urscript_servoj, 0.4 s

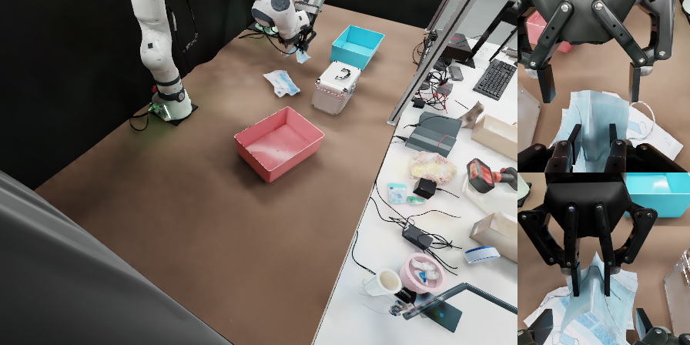R joints 41 7 6 -127 58 151 -92, 400 -31 229, 0 62 -79, 100 1 0, 88. L joints -30 10 -20 -126 -54 155 87, 395 9 221, 0 -61 -79, -100 0 0, 33. Camera 859 -1158 865, -29 50 -82, 85 52 2
servoj([0.7069, 0.1279, 0.1106, -2.2125, 1.0072, 2.6273, -1.6027]) # right
rq_move(1) # right
servoj([-0.5259, 0.1732, -0.3527, -2.1908, -0.9471, 2.7043, 1.5261]) # left
rq_move(160) # left

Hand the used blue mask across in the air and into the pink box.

servoj([0.7062, 0.1196, 0.1102, -2.2224, 1.0065, 2.6246, -1.6015]) # right
servoj([-0.5259, 0.1732, -0.3518, -2.1908, -0.9471, 2.7036, 1.5261]) # left
rq_move(255) # left
